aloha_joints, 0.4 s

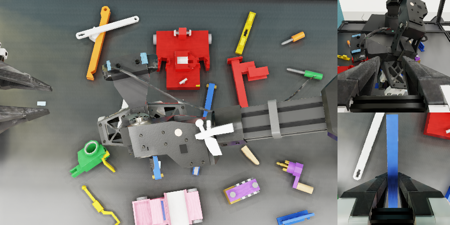R joints 10 33 -12 -27 71 90, 45 50 68, 42 6 -91, 23 -97 5, 10. L joints 0 -54 70 -1 -11 1, 7 175 283, 1 -99 -10, -100 -1 2, 29. Camera -149 -10 780, 27 2 -96, 3 -100 -1
[0.008, -0.939, 1.217, -0.024, -0.184, 0.023, 0.51, 0.173, 0.577, -0.215, -0.466, 1.237, 1.578, 0.18]

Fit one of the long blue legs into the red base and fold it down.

[0.008, -0.939, 1.217, -0.024, -0.184, 0.023, 0.49, 0.318, 0.496, -0.160, -0.664, 1.299, 1.646, 0.00]
